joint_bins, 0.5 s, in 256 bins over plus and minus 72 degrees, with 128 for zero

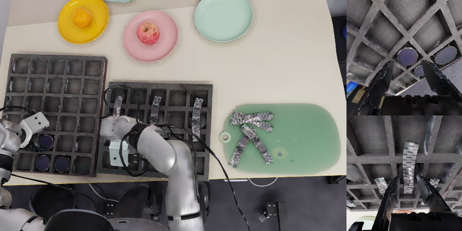R joints -108 -12 100 31 8 -19 65, 268 54 47, 0 1 -100, 6 100 1, 36. L joints -75 83 -81 24 -24 37 -70, 256 351 54, -1 0 -100, -74 -68 1, 57. Camera 147 -203 867, 22 16 -96, 2 -99 -16

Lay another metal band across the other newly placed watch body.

122 108 128 105 139 158 137 115 128 128 128 128 128 128 128 182
